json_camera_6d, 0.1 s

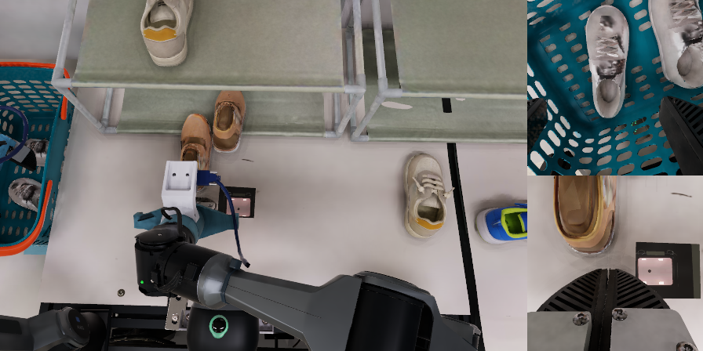R -116 54 672, 0 -20 98, 100 1 0, 0. L -500 27 728, -7 25 97, 46 -85 25, 95. Camera 846, 0 -29 -96
{"right": {"position": [-0.116, 0.054, 0.672], "rotation": [0.006, -0.979, -0.204, 1.000, 0.006, 0.003], "gripper": 0.000}, "left": {"position": [-0.500, 0.027, 0.728], "rotation": [-0.887, -0.459, 0.052, 0.456, -0.853, 0.255], "gripper": 0.095}}

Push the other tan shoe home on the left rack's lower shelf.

{"right": {"position": [-0.124, 0.059, 0.676], "rotation": [0.017, -0.982, -0.190, 1.000, 0.018, -0.001], "gripper": 0.000}, "left": {"position": [-0.500, 0.027, 0.728], "rotation": [-0.887, -0.459, 0.053, 0.456, -0.852, 0.255], "gripper": 0.096}}
